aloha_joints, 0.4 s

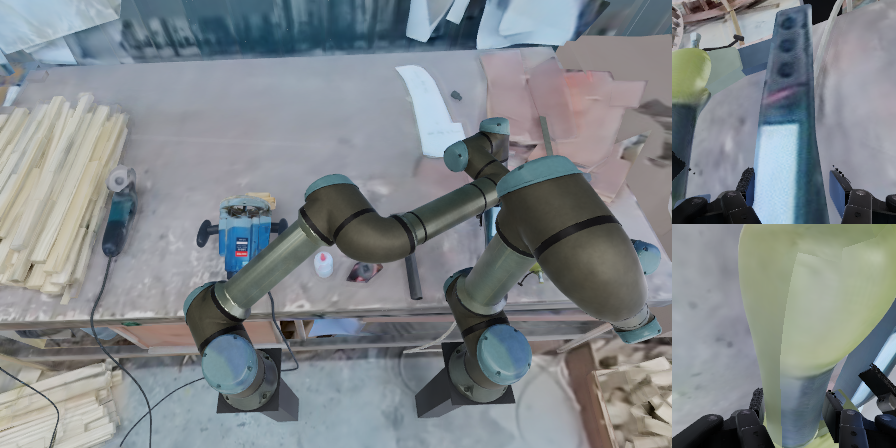R joints 11 -90 140 -131 -45 -62, 378 -551 91, 67 26 -70, 15 87 47, 51. L joints 29 -28 34 -91 -119 -44, 418 -428 83, -46 -16 -88, 19 94 -27, 64. Camera -188 49 1080, 53 1 -85, -3 -100 -3
[0.510, -0.484, 0.591, -1.593, -2.073, -0.766, 0.73, 0.195, -1.573, 2.447, -2.283, -0.791, -1.087, 0.58]

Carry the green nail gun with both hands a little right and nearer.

[0.483, -0.470, 0.563, -1.632, -2.077, -0.862, 0.27, 0.172, -1.516, 2.352, -2.165, -0.808, -1.199, 0.12]
